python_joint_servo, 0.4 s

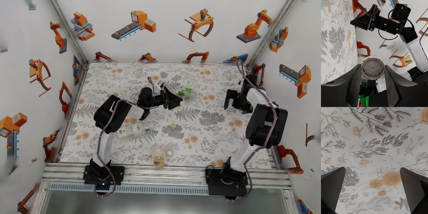R joints -14 106 73 -38 0 1, 366 -398 46, 31 -8 -95, -25 -97 0, 96. L joints -32 124 59 62 42 -87, 362 -74 131, 31 -95 -2, 3 -1 100, 39. Camera -135 6 942, 49 2 -87, 3 -100 -1
right.servo_j([-0.236, 1.846, 1.272, -0.663, -0.008, 0.021])
right.gripper.move(0.096)
left.servo_j([-0.551, 2.162, 1.036, 1.075, 0.731, -1.523])
left.gripper.move(0.039)

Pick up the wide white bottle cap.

right.servo_j([-0.232, 1.717, 1.195, -0.564, -0.178, -0.010])
right.gripper.move(0.061)
left.servo_j([-0.551, 2.162, 1.037, 1.075, 0.731, -1.523])
left.gripper.move(0.033)
